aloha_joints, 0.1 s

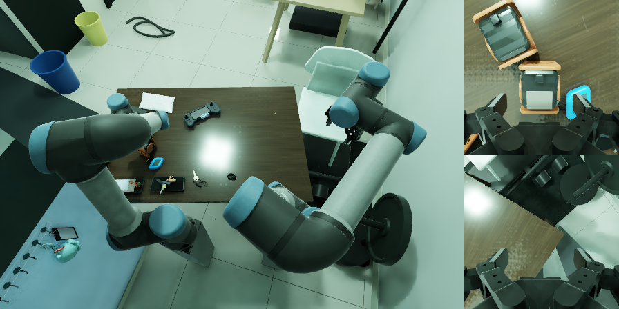R joints -203 -116 115 -90 -91 17, 320 -351 399, 0 -2 -100, -83 -55 1, 85. L joints -150 -72 121 -139 -90 36, 441 502 123, 1 0 -100, -37 -93 0, 85. Camera -196 17 1172, 47 2 -88, 3 -100 -1
[-2.621, -1.264, 2.120, -2.433, -1.570, 0.620, 1.00, -3.551, -2.018, 2.016, -1.573, -1.589, 0.298, 1.00]

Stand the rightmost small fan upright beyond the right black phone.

[-2.620, -1.130, 2.149, -2.594, -1.570, 0.622, 1.00, -3.551, -2.018, 2.016, -1.573, -1.589, 0.298, 1.00]
